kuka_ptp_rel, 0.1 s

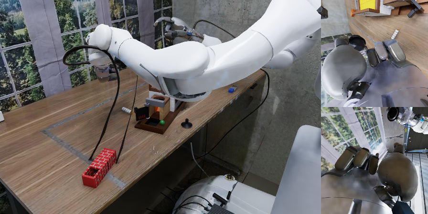R joints -42 -20 -11 -81 -14 44 5, 593 -49 320, 24 94 -23, -91 14 -40, 59, tips -76 -126 231, -76 -199 231, -38 -144 129, -10 -143 128, 2 -156 117. L joints 19 54 32 -90 -45 40 -29, 619 172 234, -16 -95 -25, 59 11 -80, 55, tips -71 132 224, -71 200 225, -30 148 125, -9 148 127, 6 160 114. Camera -58 863 550, 51 -71 -48, -81 -58 0

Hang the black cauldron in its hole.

R: PTP_REL {A1 0.01, A2 -0.03, A3 0.03, A4 0.04, A5 0.06, A6 0.03, A7 0.05}
R: GRIP(58.4)
L: PTP_REL {A1 0.44, A2 -1.23, A3 -0.40, A4 -0.16, A5 -0.98, A6 -0.08, A7 0.30}
L: GRIP(40.1)
